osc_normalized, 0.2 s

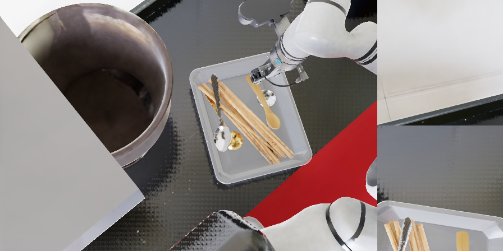R 285 -354 93, 17 -6 -98, -28 -96 1, 38. L 432 321 202, 79 -22 -57, -27 -96 -1, 66. Camera 102 14 944, 23 -19 -96, -64 -77 0

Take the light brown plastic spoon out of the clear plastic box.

[0.018, 0.011, -0.049, -0.002, 0.013, -0.051, -0.15, 0.000, 0.000, 0.000, 0.000, 0.000, 0.000, -1.00]
